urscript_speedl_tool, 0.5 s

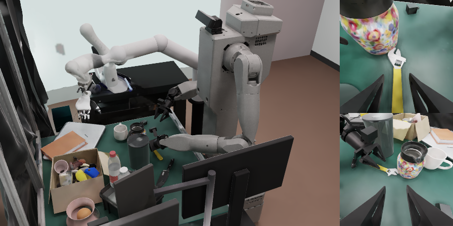R -78 1255 1766, -51 47 -72, -82 0 57, 44. L -106 1342 1600, -35 67 65, 87 -1 49, 49. Camera 1388, 0 56 83, 100 0 0

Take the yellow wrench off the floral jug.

speedl(in_tool([0.000, 0.000, 0.000, 0.00, 0.00, 0.00]), a=5) # right
rq_move(131) # right
speedl(in_tool([-0.008, 0.001, 0.026, 0.01, 0.01, 0.00]), a=5) # left
rq_move(132) # left
